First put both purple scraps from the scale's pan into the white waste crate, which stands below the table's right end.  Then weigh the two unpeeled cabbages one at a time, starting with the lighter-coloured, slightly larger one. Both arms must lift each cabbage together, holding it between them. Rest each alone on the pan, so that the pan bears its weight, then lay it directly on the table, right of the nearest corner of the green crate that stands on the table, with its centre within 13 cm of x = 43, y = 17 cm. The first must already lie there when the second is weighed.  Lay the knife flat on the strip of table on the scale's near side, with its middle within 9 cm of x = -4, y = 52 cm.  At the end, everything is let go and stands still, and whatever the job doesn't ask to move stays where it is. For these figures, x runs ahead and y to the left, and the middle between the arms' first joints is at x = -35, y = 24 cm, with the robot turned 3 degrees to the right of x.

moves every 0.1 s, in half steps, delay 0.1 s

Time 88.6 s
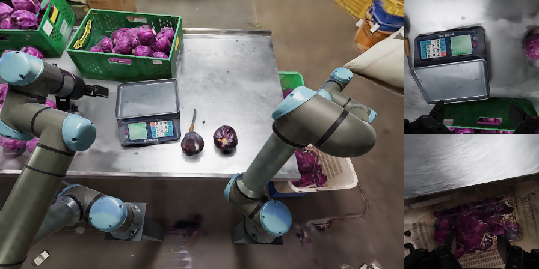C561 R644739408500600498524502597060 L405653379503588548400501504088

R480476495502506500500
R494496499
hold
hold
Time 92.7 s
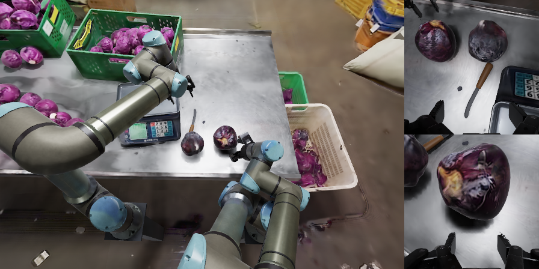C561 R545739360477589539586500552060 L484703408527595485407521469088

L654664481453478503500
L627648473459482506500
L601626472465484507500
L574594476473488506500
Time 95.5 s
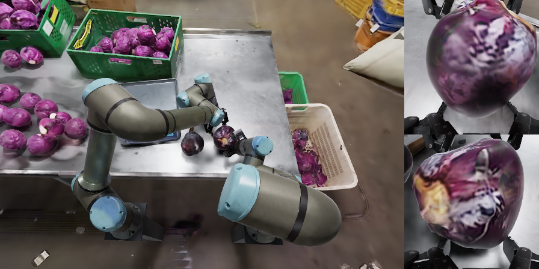C561 R540751370476589539586500552074 L525752392528585455415501448074

R492508511 L508512487
R493502509 L508506489
R495494507 L505498493
R494484501 L505486497
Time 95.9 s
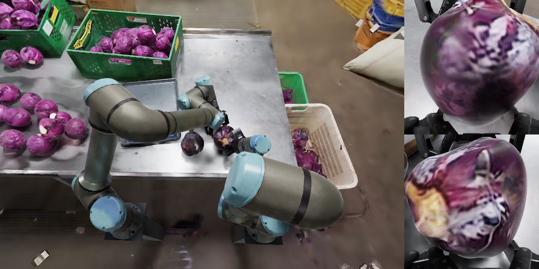C561 R539752372477589539586500551074 L525754390528585455415500448075

R496478501 L505478497
R498472500 L504470499
R498470500 L506468499
R498466502 L506464501
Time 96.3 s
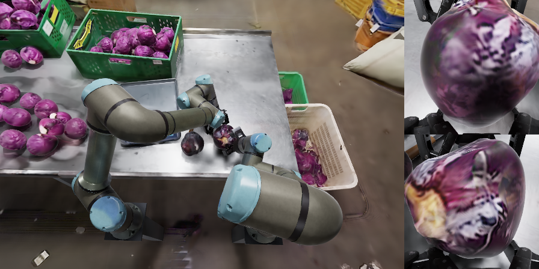C561 R539748372477589538586500551074 L525751390527585455415500448075

R498466502 L504464501
R498478502 L504474501
R498490500 L504486501
L504496501
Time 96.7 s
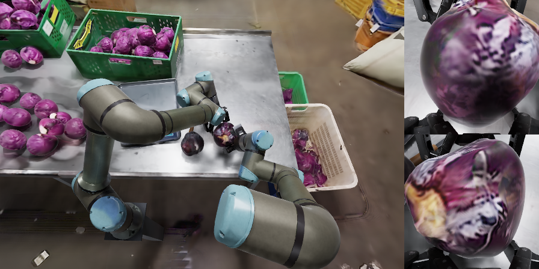C561 R539743372477589539586500551074 L525746390528585455415500448075

L504496501
L504496501
L504496501
L504496501
L504496501
L504498501
L504498501
L504496501
L504496501
L504496501
R491490505500498500500 L497488504
R487480508500496500500 L491478507500496500500
R484472514500494500500 L486470510
R486474512502494500500 L489472509500494500500
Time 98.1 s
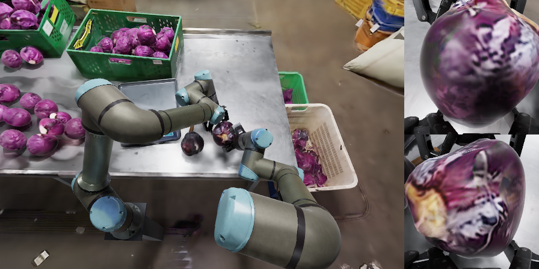C561 R538741373477589538585500552074 L524744390528585455415500447075

R482478514502492500500 L484476510500494498500
R480480515502492500500 L482478514500492498500
R477480519500490502500 L480480515500492498500
R479482517500492502500 L482480514498492500500
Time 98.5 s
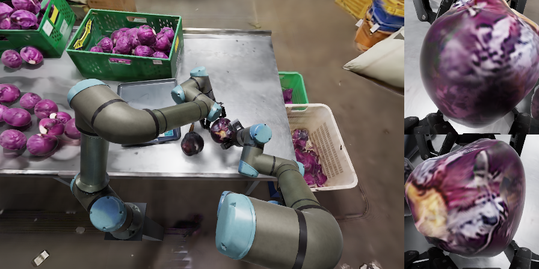C561 R536738376475589538583500556074 L520740392530585457417500444075

R477482517500492502500 L480480511498492500500
R477484517500492500500 L478480513498490498500
R477482519500490500500 L478480515500490498500
R477484517500490500500 L480482513500492498500
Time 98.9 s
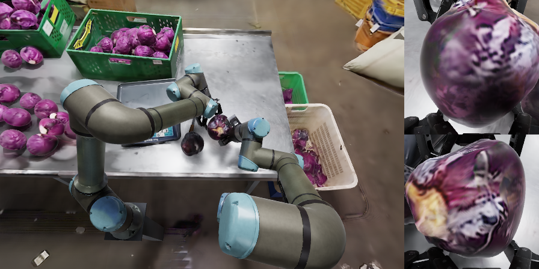C561 R532735379473589536580500560074 L516737395532585458421500439075

R477484517500490500500 L480482513500492500500
R475484517500492502500 L478482513500492500500
R477484519500490502500 L478480515500490500500
R477484517502492502500 L478482513500492498500
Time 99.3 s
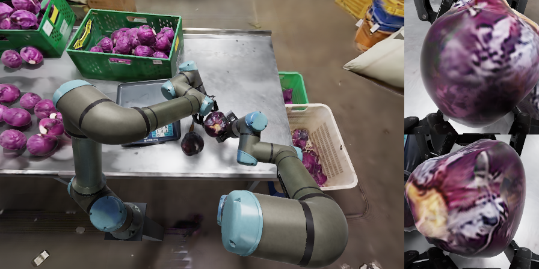C561 R529732382471589534577500564074 L512735397534585460424500435075

R477484519502490500500 L478482513500492498500
R475484517500492500500 L478482513500492498500
R475482521500490500500 L478480515500490498500
R477484517500490500500 L478482513498492500500
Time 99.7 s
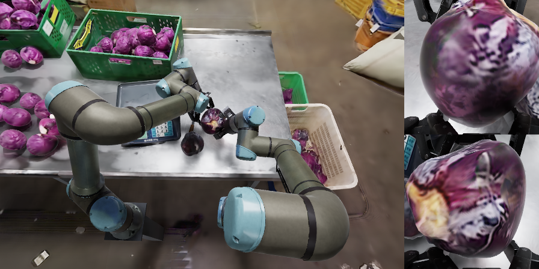C561 R525729386470589533573500568074 L507732400536585462427500431075

R477484519500490502500 L478482513498492500500
R477484517500490502500 L480482513500492500500
R475482519500492502500 L478480515500490498500
R477482517502492500500 L478482515500492498500
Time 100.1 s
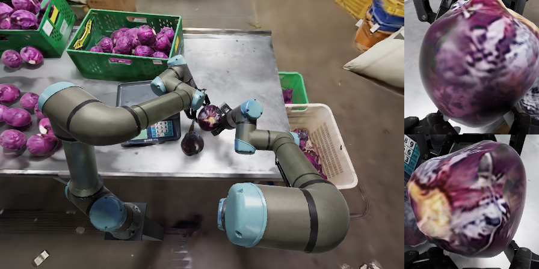C561 R521726389467589531569500572074 L503729402538585463431500428075

R475482519500492500500 L478482515500492498500
R477484519500490500500 L478480513500492500500
R475484519500490500500 L478480515500490500500
R477484517502490502500 L480482513500492500500
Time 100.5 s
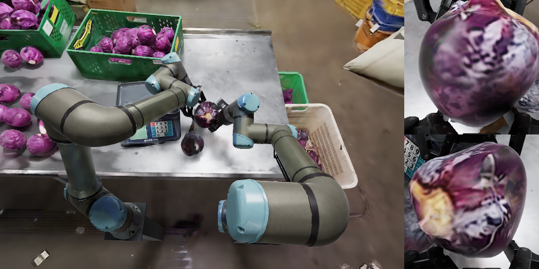C561 R518724392466590529566500575074 L499726405540585465435500424075

R477482519502490502500 L478482515500492498500
R475482519500490502500 L478480513500492498500
R475482519500490500500 L476480515500490498500
R477484517500492500500 L478482513500490500500
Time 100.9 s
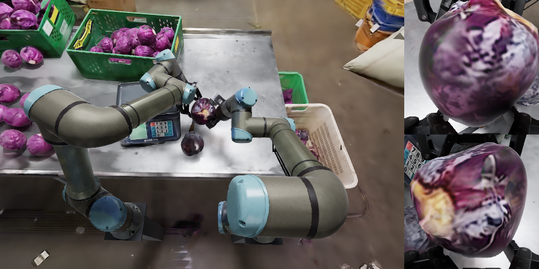C561 R514721396464589527561500579074 L494723407542585468439500421075

R477484517500492500500 L478482513500492500500
R475484519500492500500 L478482513500492500500
R475482521500490500500 L478480515500492498500
R477484519500490500500 L480482515500492498500
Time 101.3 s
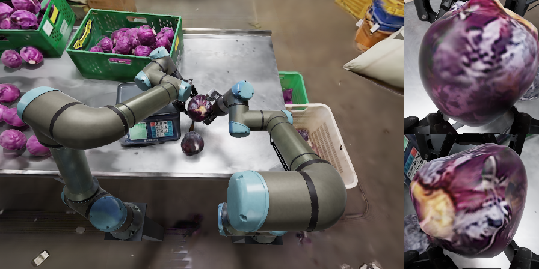C561 R510718399463589525557500582074 L490721409543585470443500418075

R477484517500490502500 L480482513500492498500
R477484517500492502500 L478480513500492500500
R475482519502492502500 L478480515500490500500
R475482519502492500500 L478482513500492500500
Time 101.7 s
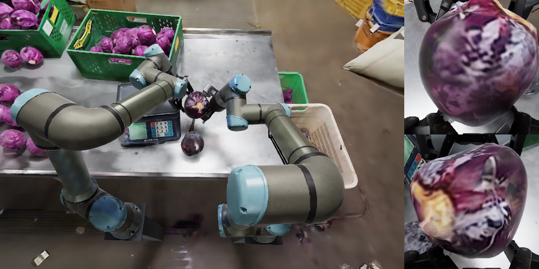C561 R506715402462589523553500585074 L486718412545585472448500415075

R475484519500490500500 L478482513500490498500
R475484519500490500500 L478482515500492498500
R475484519500490500500 L478482515500490498500
R475484517500490502500 L478484513500492500500
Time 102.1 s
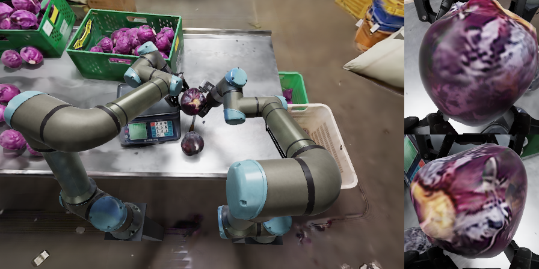C561 R502713406461589521548500588074 L481715414546585475453500412075

R473486518500490502500 L476484513500490500500
R473488518500490502500 L476486513500492500500
R471488518502490500500 L474484514500490498500
R473488516500490500500 L476486513500492498500
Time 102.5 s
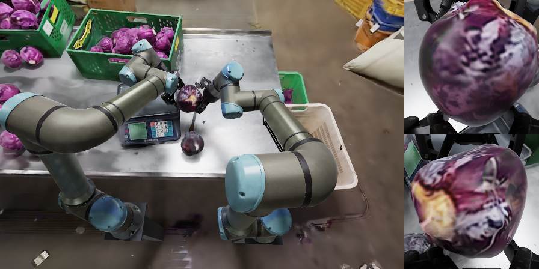C561 R498711409459589519543500590074 L477713416547585478458500409075

R473488516500490500500 L476486513500490498500
R473490516500490502500 L476490511500492500500
R471490518500490502500 L474488512500490500500
R471492516500490502500 L474490511500492500500
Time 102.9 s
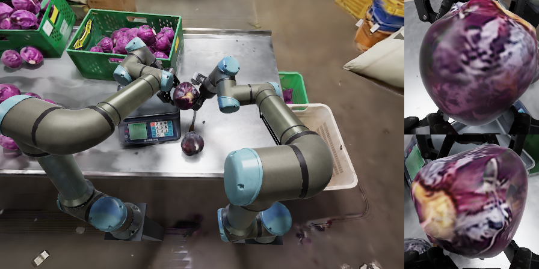C561 R494709413458589517537500593074 L472711418549585480463500407075

R471490518500490500500 L474490512500490498500
R469492516502490500500 L472492510500490498500
R467492516500490500500 L472492512500490498500
R472496514500490500500 L474492511500490500500
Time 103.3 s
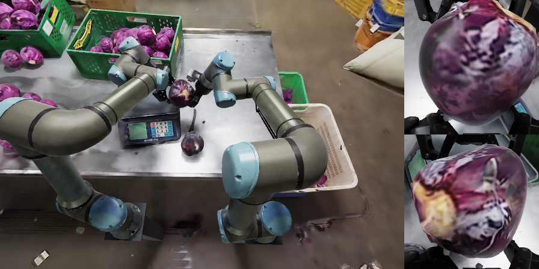C561 R489708416457589514532500595074 L467710420550585483468500405075

R471496516500490502500 L474494511500490498500
R469496516500490502500 L472494510500490498500
R467496516500490502500 L470496510500490498500
R470496514500490500500 L473496508500492500500
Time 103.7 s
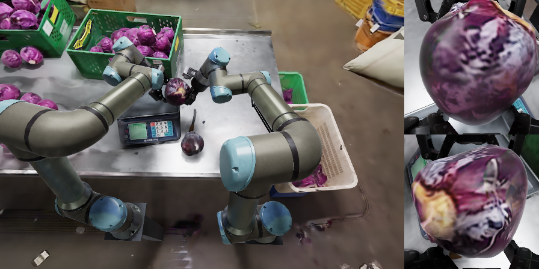C561 R484707419456589511526500596074 L461709422551585486474500403075

R470500514500490500500 L473498508500492500500
R468500514500490500500 L473500508500492500500
R468500514500490500500 L471500508500490500500
R470500512502490502500 L473500508500490500500
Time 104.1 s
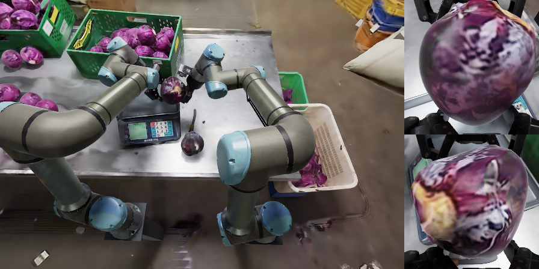C561 R479707422456590509521500598074 L456709423552585489479500402075

R468500512500490502500 L473500508500490498500
R468502512500490502500 L473502508500490498500
R466502513500490500500 L471502508500490498500
R470504512500490500500 L473502506500490500500
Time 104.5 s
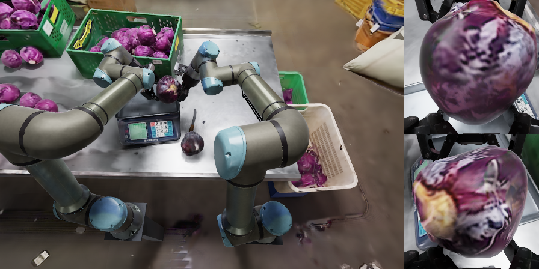C561 R474708424455589506515500599074 L451710425553585492486500401075

R468504512500490500500 L473502506502490500500
R468504512500490500500 L473502506502492500500
R466502511500490502500 L471502508500492498500
R468502512500490502500 L473502506500492498500
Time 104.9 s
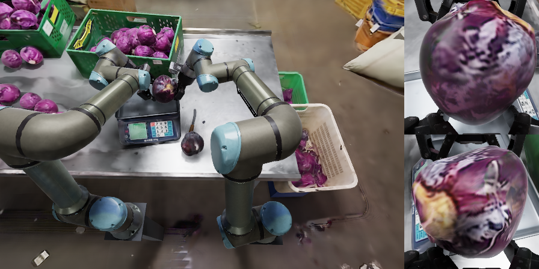C561 R469709426456589504509500600074 L446711426552585496491500400075

R470502512500490502500 L473502506500490498500
R470504512500490500500 L473504506500490500500
R468502514500490500500 L471502508500490500500
R468504512500492500500 L473504508500492500500
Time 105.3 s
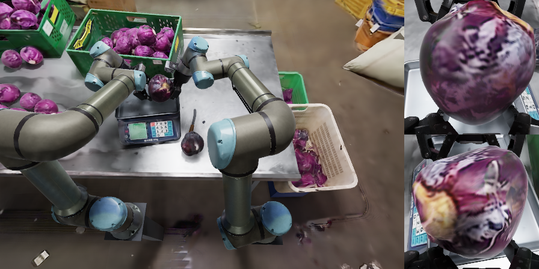C561 R463709429455589501503501600074 L440711427553585499497500400075

R468504512500492500500 L473504506500492500500
R470504512500490500500 L473506506500492500500
R468504512500490500500 L473508506500490500500
R470504512502490502500 L475506507500490500500
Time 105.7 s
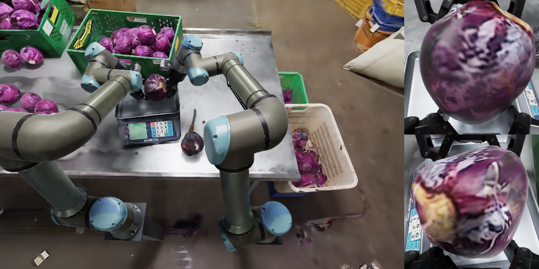C561 R458710431455590498498501600074 L435712428553585502503500400075

R472512510500492502500 L477512507500492500500
R475516509500492502500 L479518507500492498500
R475522507500492500500 L479524505500494498500
R477520507500494500500 L481522503498494498500
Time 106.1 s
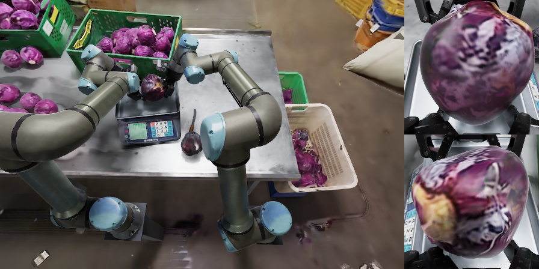C561 R454713433455589496493501600074 L431714429553585505508500400075

R483524506 L489526505
R490526503 L495530503
R494530499500498502500 L500534502500498500500
R494526497 L498526500
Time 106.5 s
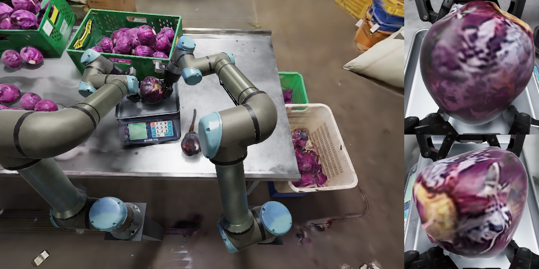C561 R451717434456589495491500600074 L429719429553585505510500401075

R496520497 L500520500
R498514500 L502514502
R498516498 L502516500
R498516498 L502516500
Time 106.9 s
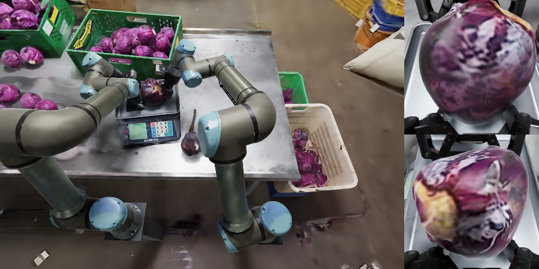C561 R451720435455589495490500599074 L428722429553585506511500401075

R501514496 L500514500
R504510499 L496510499
R508506497 L492506499
R510502499 L490502499
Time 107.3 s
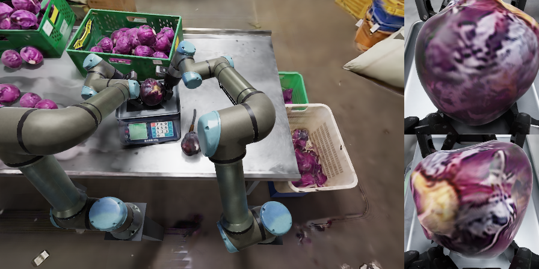C561 R451722434455589495490500599074 L428724429553585506511500401075

R516492500 L484494498
R522480503 L478486499
R522480503 L478482499
R520480501 L480480499
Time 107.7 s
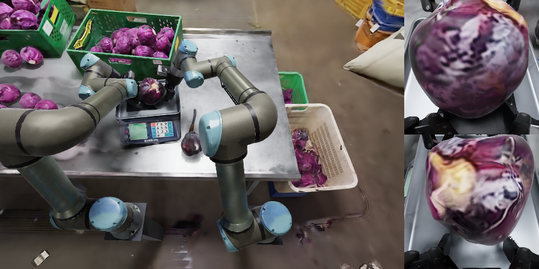C561 R454721435455589495490501599074 L425723429553585506511500401075

R520478501 L480478499
R524474501 L476476499
R524476501 L476476499
R522474503 L476476499
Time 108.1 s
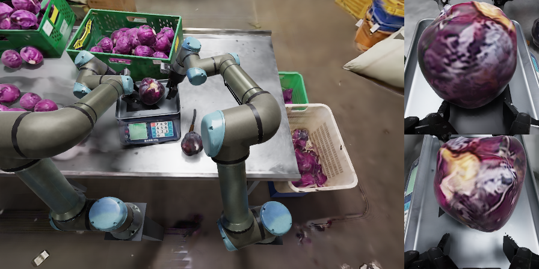C561 R457717435455589495490501599074 L422719429553585506511500401075

R522472503 L478476499
R522470503 L476476499
R522472503 L478478499
R514482502 L484484500
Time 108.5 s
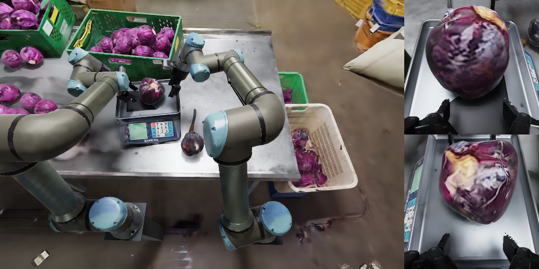C561 R461713435455589495490501599074 L417715428553585506511500401075

R508492501 L494494499
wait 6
R490506501 L504504503500500502500
R482512501499500504500 L509508505499500504500
R473520502499500506500 L515512508499500506500
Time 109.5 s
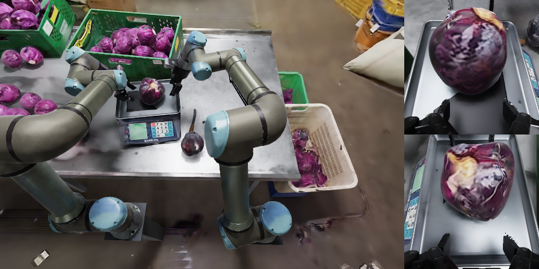C561 R462711436455589495490500599074 L416714428552585506511500401075

R473522502499500508500 L515514508499500506500
R472524500 L515516508499500506500
R472522500499500506500 L513516506499500506500
R472522500 L515516506499500506500
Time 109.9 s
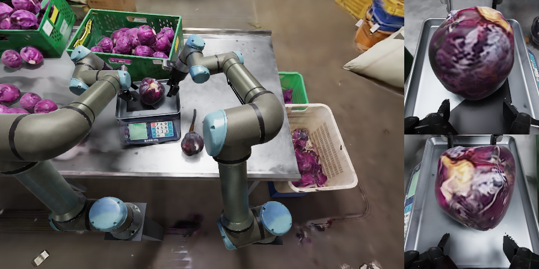C561 R457715436451587495490500599074 L419716430549587506511500401075

R474520500499500506500 L515516506499500506500
R474524498 L515518506499500506500
R474522500499500506500 L516520504
R474526498 L518524504
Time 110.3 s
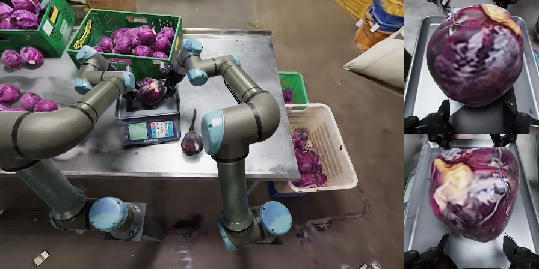C561 R453718436448586495490500599074 L421718431546588506511501401075

R476524497 L518524503
R484520496 L514518502
R486514496 L512512500
R486512498 L512512502
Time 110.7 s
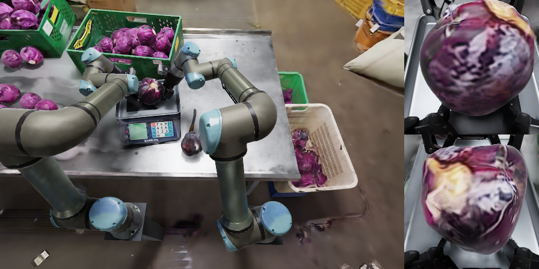C561 R449721436447585495490500599074 L424721431546589506511501401075

R486506498 L512506502
R490496499 L508498501
R494486497 L506486501
R496480497 L502478500
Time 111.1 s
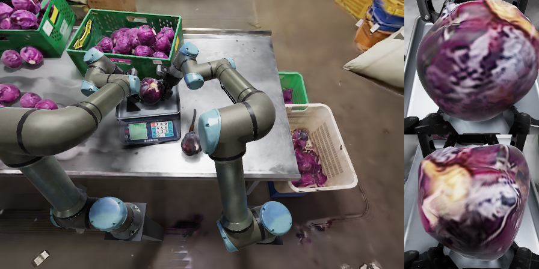C561 R448722436447585495490500600074 L426722431546589505511500401075

R496472499 L502470502
R496468499 L502468502
R496464499 L502466502
R496464499 L500466502
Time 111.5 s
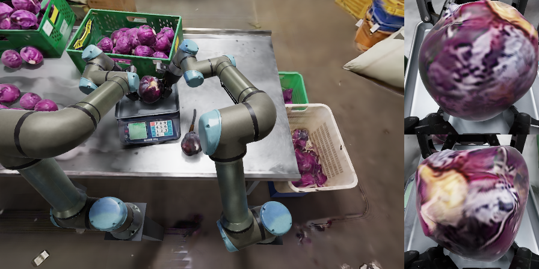C561 R448717436447585494490500600074 L426718431546589505511500401075

R496476499 L500476502
R496488499 L502488502
R496496497 L502496502
R496496497 L502496502
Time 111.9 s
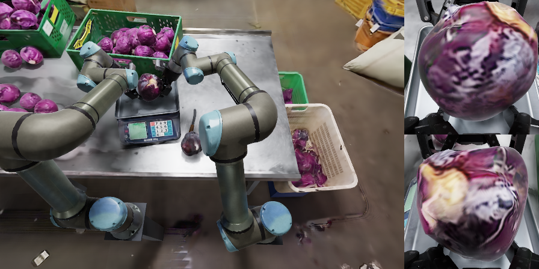C561 R448714436447585494490500600074 L426714431546589505511500401075

R496496497 L502496502
R498498500 L502496502
L502496502
L502496502
L502496502
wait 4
R506492501 L509490505
R514484504 L517480508
R519478507 L521476509
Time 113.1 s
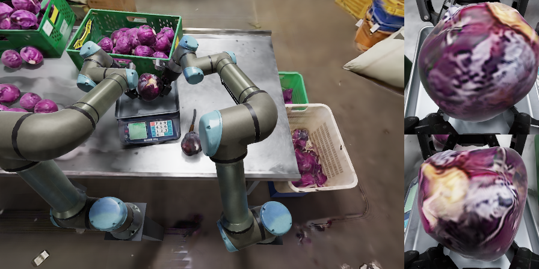C561 R448713436447585495490500599074 L426714431546589505511500401075

R521482509 L525480510
R525488510 L529486512
R529490510 L533488513
R529490510 L531490512
